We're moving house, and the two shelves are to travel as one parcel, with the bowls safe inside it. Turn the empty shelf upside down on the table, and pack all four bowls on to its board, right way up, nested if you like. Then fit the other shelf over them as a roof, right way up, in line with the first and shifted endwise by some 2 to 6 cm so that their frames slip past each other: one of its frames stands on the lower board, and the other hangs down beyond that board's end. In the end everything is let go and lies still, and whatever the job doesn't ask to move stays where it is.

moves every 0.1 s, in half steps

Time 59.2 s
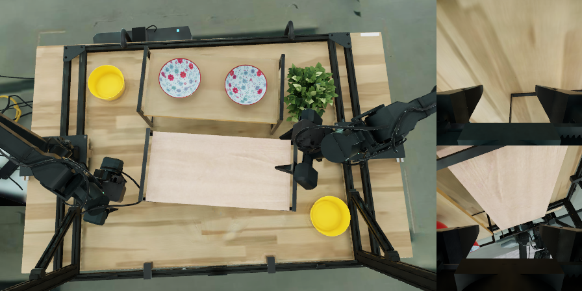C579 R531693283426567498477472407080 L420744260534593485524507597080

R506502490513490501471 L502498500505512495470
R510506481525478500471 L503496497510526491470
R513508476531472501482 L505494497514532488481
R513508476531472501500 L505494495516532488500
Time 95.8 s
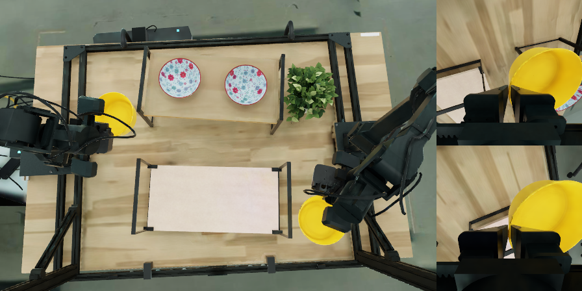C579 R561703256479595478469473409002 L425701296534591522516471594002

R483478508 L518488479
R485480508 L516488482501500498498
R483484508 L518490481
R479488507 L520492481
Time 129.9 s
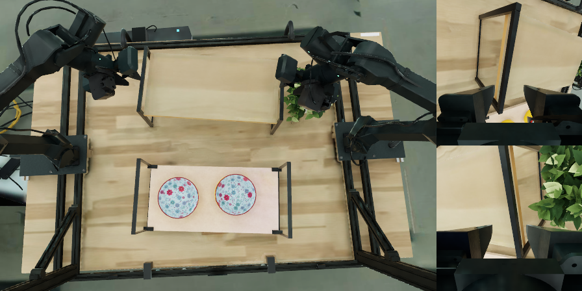C579 R541706331452588506585548478044 L437706337554584499584446510044

R505500511504496501500 L498504509502504500500
R504502509502496500500 L498502509504504499500
R502502508502496500500 L498502509502504500500
R502500508 L498502507502506500500
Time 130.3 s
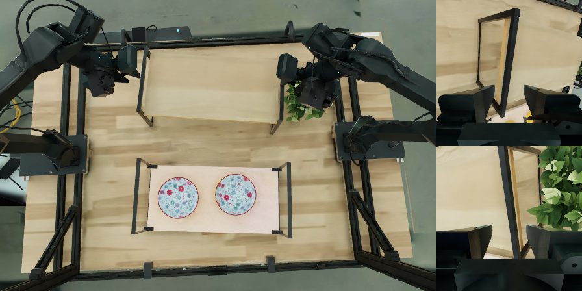C579 R542707332452588506586548481044 L436707339555584498584446507044

R501500506502496501500 L499502506501506498500
R503500505502494501500 L501502506503506497500
R501502506502494501500 L501504504503506497500
R501502506502496501500 L499504502502506500500
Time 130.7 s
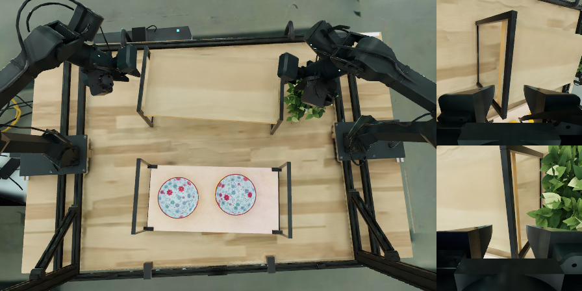C579 R543707333451587505586549484044 L436707340556583498583444502044

R501502506502496500500 L499502504502506500500
R501500506504496499500 L499502506504506499500
R501498504504494501500 L501502504503506497500
R501500504 L501502504503504497500
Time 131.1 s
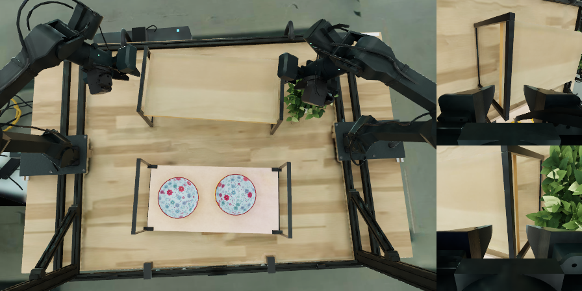C579 R543708334451587505586549488044 L436708340557582497582443498044

R501500506502496501500 L499504504501504498500
R501500506502496501500 L499504504502506500500
R501500504502494501500 L501502504502506500500
R501502506504494501500 L501502504502506500500
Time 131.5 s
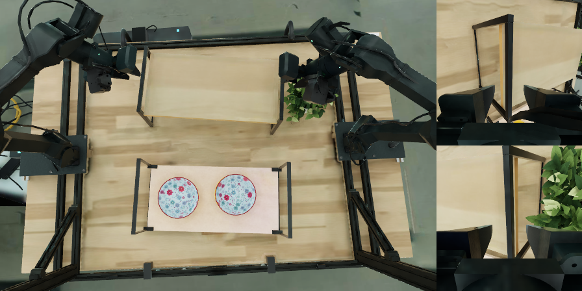C579 R543708335451587504586550491044 L436708341557582496582443494044

R501500504 L499502504
hold
hold
hold
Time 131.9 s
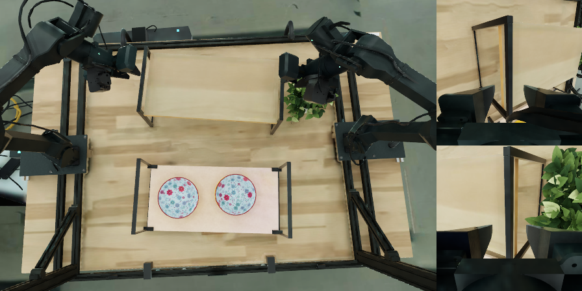C579 R543708335451587504586550493044 L436709342557582495582443493044

hold
R494508501500500500494 L508510498501500498494
R488520501500500500494 L516520498501500498494
R486526501 L518526498
R486526501 L516524500
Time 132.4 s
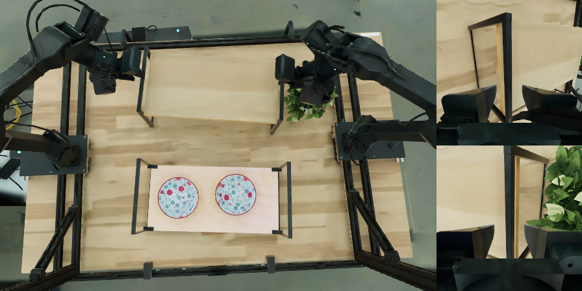C579 R541712335450587504586550493039 L439712341558581496581442493038

R490520502 L513518501
R490518502 L512518499
R490520500 L512520499
R488522501 L512520499
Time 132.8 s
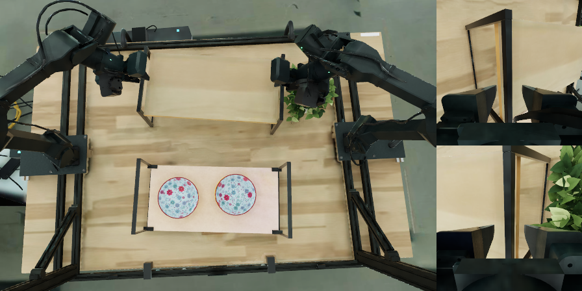C579 R539716336450587504586550493039 L442716341558581496581442493038

R490516500 L508516500
R496508501498502499477 L504508499500500500477
R500502500500500498477 L500504500500500500477
R500500500500500500486 L500500500500500500486
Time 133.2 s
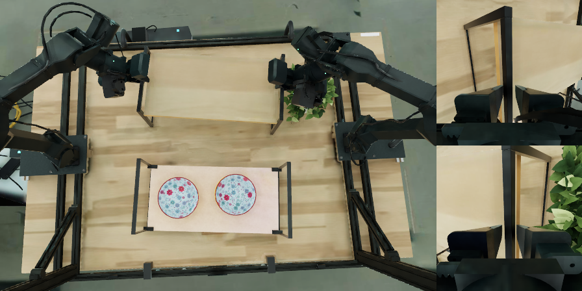C579 R538717336451587504587549492017 L443717341558581496581442492017

hold
hold
hold
hold
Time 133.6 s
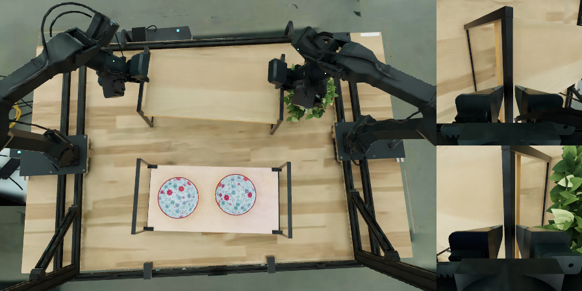C579 R538717336451587504587549492016 L442717341558581496581442493016

R500500500500500500485 L500500500500500500484
R500500500500500500485 L500500500500500500484
R500498500500500500489 L500500500500500500488
R500498500500500500489 L500500500500500500488
R500500500500500500489 L500500500500500500488
R498486500 L502486500
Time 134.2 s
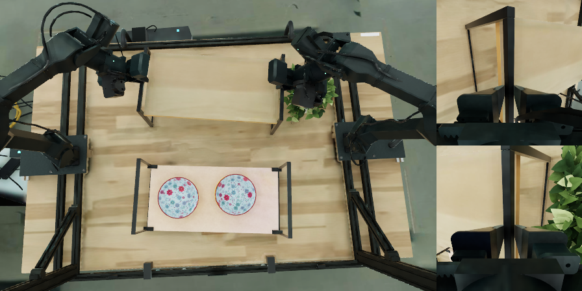C579 R538717336451587504587549492013 L442717341558582496581442493013

R500472500 L500472500
R500456500 L500456500
R498450500 L500450500
R498468500 L500468500
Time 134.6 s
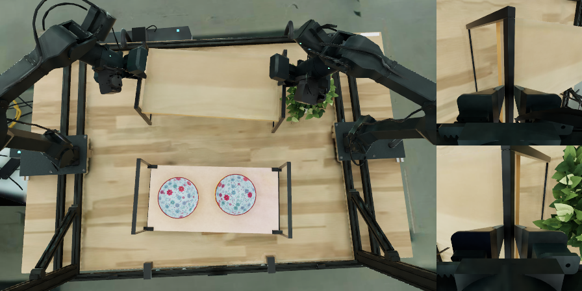C579 R538710335452587504587548492013 L442710341557582496582443494013

R500488500 L500488500
R500498502
R499496502
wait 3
R490478494 L489476490
R480456486500498502490 L480458478
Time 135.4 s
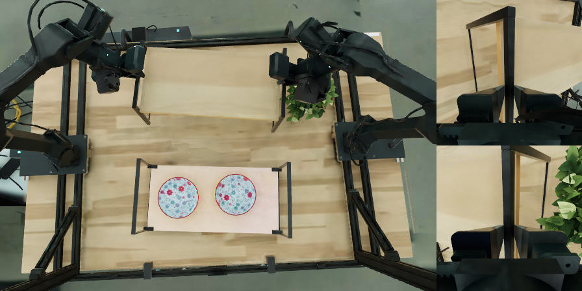C579 R537707335451587504587549492013 L441707340557582496582443494013

R483462481 L481462474
R491482480 L489480472500498500490
R493492481500498498490 L493490473
R493490481 L495490472500498498490
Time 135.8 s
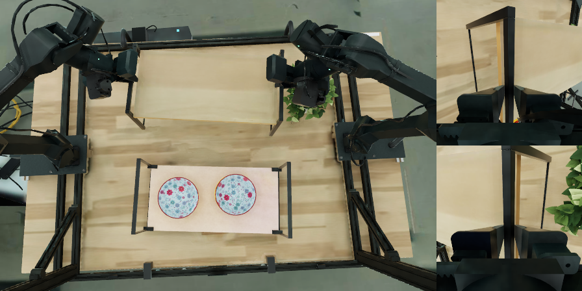C579 R534702331451587503587549494013 L438702335557582497582443495013

R493490479 L493490473
R493490479500498500490 L493488471
R493490481 L493488473500498500490
R495494481 L495492472
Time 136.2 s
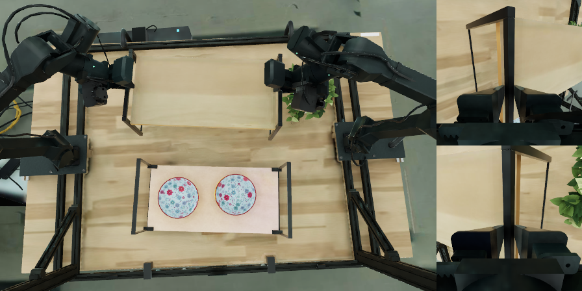C579 R533700326451587502587549495013 L437700329557582498582442496013

R496496476 L497494472
R498498474 L497496470
R496498474 L497496470
R496498476 L497496470
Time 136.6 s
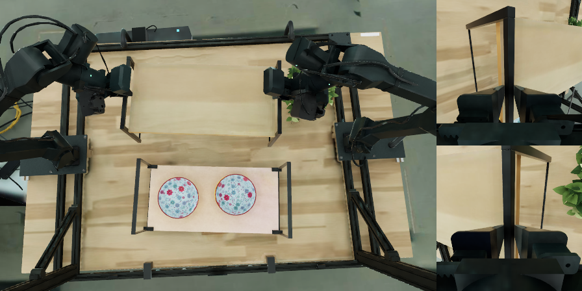C579 R532699321451587502587549496013 L436700324557582498582442496013

R496498476500498500490 L497498470500498500490
R496498476 L497496470
R498498484 L497496480
R498498482 L498498482
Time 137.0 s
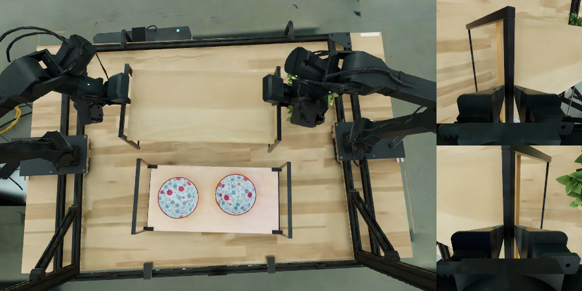C579 R531699317451587502587549496013 L436699319557582499582443497013

R498500476 L498498476
R497500470 L499496469
R497500472 L499498469
R497498472 L497498472
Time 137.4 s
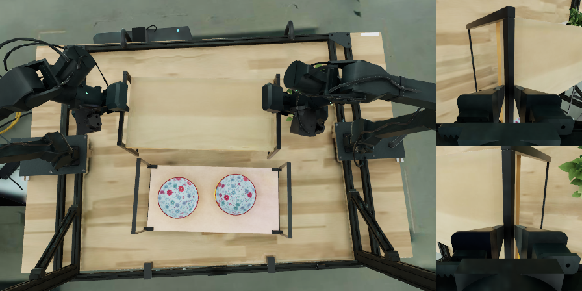C579 R531699311451587502587549496013 L435699313557582499582443497013

R497500472 L497498472
R497498472 L497498472
R498500474 L497498472
R498500474 L499498471
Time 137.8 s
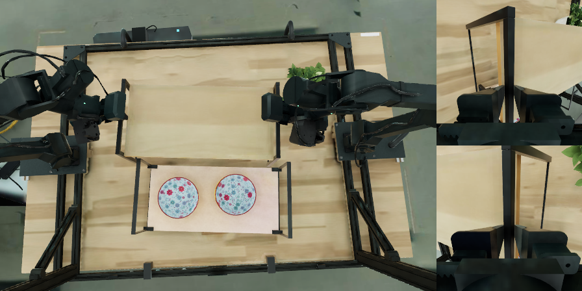C579 R530699305451587502587549497013 L434699307557582499582443496013

R499500471 L499500471
R497500470 L500498473
R497500472 L499498471498500499490
R498500474 L499498471
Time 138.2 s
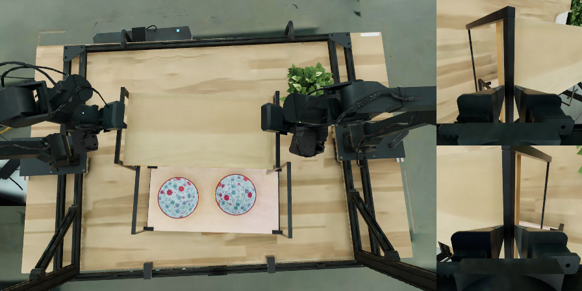C579 R530699299451587502587549496013 L434699301558582499582442496013

R498500474 L500498473
R498500474 L499498471
R497500472 L499500471
R497500472 L499500471
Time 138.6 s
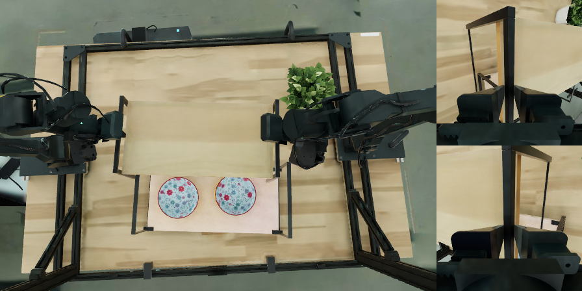C579 R529699293451587502587549497012 L434699295558582499582442496013

R500500473 L499500471
R500500473 L499498471
R497500472500500500490 L499498471
R498502474 L500498473
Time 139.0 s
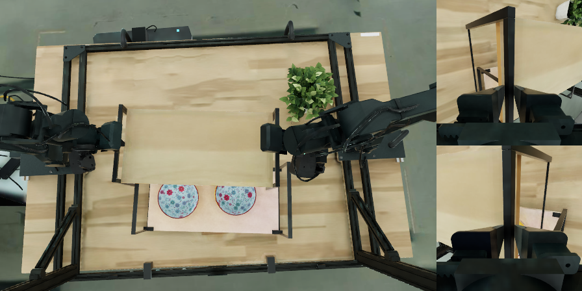C579 R529699288451587502587549497012 L433699290558582499581442496013

R497502472 L499500471
R497500472 L499500471
R497500472 L499500471
R500500473 L502500473
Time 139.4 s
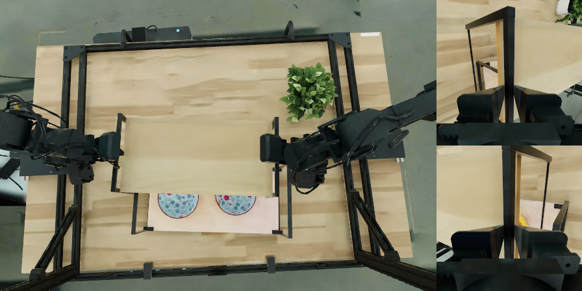C579 R529699282451587502587549497012 L433699284558581499581442496013

R500500473 L502498473
R497500472 L499498471
R497500472 L499500471498500500490
R498500474 L500500473
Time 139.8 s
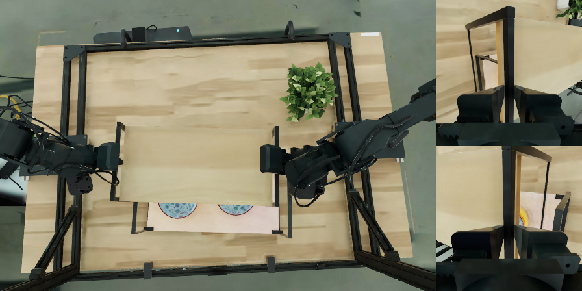C579 R528699276451587502587549497012 L433699278558581499581442496013

R500500473 L502500473
R500502473 L501500471
R500502473500502498490 L501500471
R497502472 L501500471
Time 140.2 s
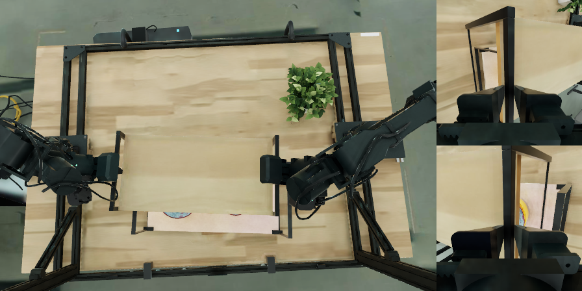C579 R528699270451587502587549496013 L433699272558581498581442496013

R498502474 L500500473
R499502478 L500500475
R500500482 L501500479
R498502482 L502500481
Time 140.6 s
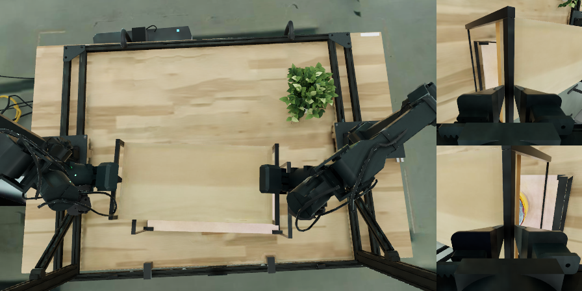C579 R528700265451587502587549496012 L432700267558581498581442496013

R498502484 L502500483
R499502486 L500500484
R499502486 L501500485
R499502488 L501500487
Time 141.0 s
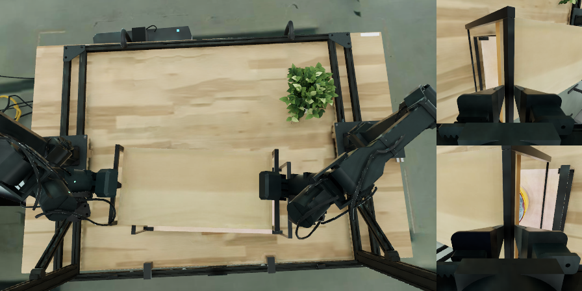C579 R528700262451587502587549496012 L432700264558581498581442496013

R500502490 L503500489
R498500492 L502498489
R498500492 L502498491
R499502494 L502500491
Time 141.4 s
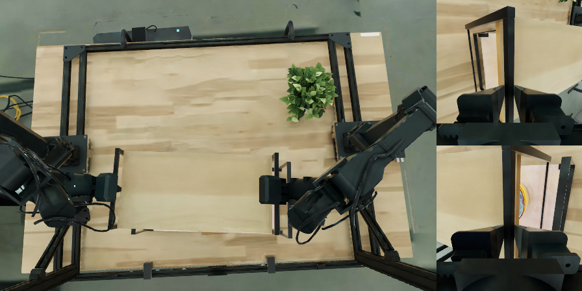C579 R528700259451587502587549496012 L432700262558581498581442496013

L501500496
R500502498 L501500496
R500502498 L503500495
R499504496 L501502496
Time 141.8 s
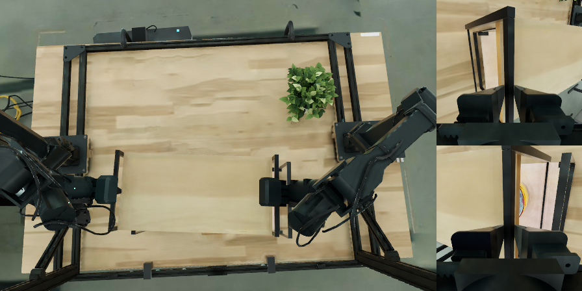C579 R528701258451587502587549496012 L432701261558581498581442496013

R499504496 L501502496
R500504498 L501502498
R500504498 L503500497
R500504498 L503500497
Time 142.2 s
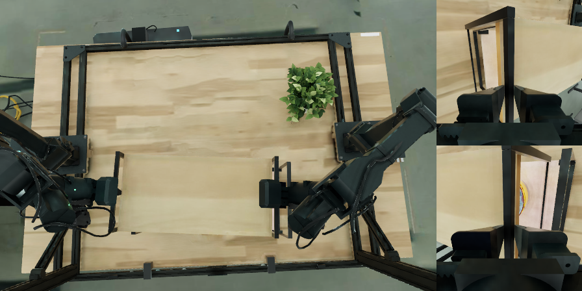C579 R528701257451587502587549496012 L432701260558581498581442496013

L501502496
R500504498 L501502496
R500504498 L501502496
R500502498 L501502498
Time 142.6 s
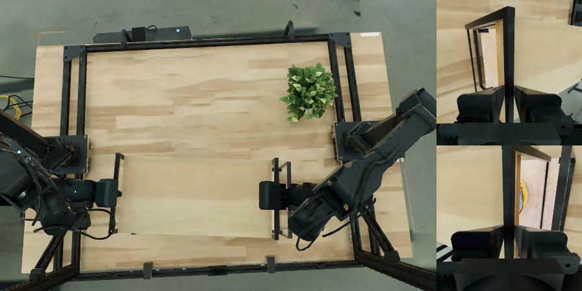C579 R528702257451587502587549496012 L432702259558581498581442496013

R500502498 L503500497
R500504498 L501502496
R500502498 L501502498
hold
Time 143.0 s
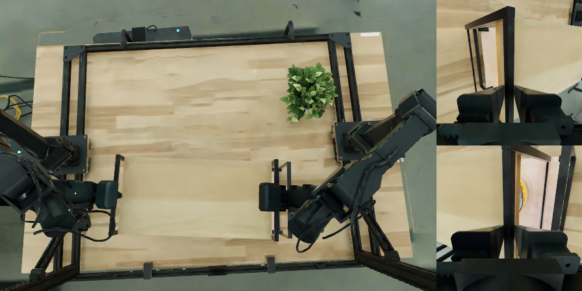C579 R528702256451587502587549496012 L432702258558581498581442496013

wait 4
R499502502 L500502500
R498504500 L500504500
R498506500 L502504500
R500506500 L500504500
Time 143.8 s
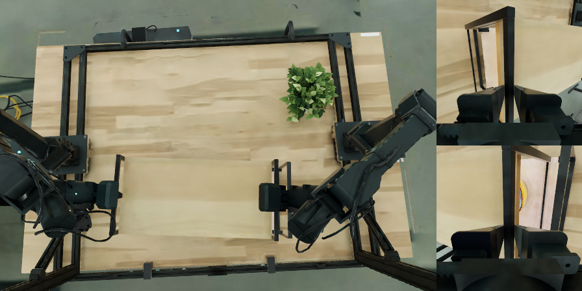C579 R528703256452587502587548497012 L432703258558581499581442495013

R500506500 L500506498
R499506502 L500506500
R500504502 L500504500
R500504500 L500502500
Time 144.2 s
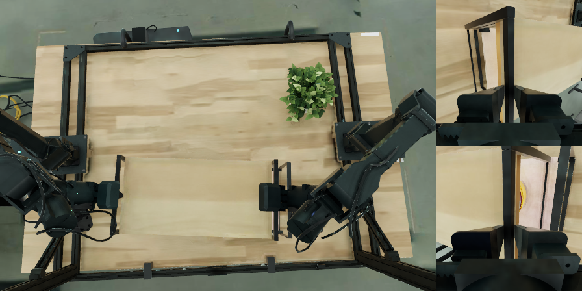C579 R528704256452587502587548497012 L432704258558581499581442495013

R498504500 L500502500
R498504500 L500506500
R500506500 L500506500
R500506500 L500506500
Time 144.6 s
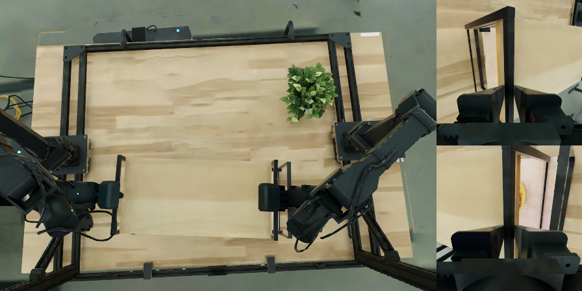C579 R528705256452588502587548497012 L432705258558581499581442495013

R500504500 L500504500
R499504502 L500504500
R500506502 L500504500
R500504502 L500506500
